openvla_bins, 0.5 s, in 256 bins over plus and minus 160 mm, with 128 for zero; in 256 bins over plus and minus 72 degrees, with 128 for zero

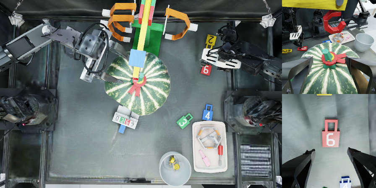R 303 -120 804, -1 7 100, 96 26 -1, 61. L -47 -71 557, 83 39 41, -39 92 -9, 62. Camera 853, 0 -9 -100

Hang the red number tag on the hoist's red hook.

128 128 128 128 128 128 253 127 129 132 127 127 128 255
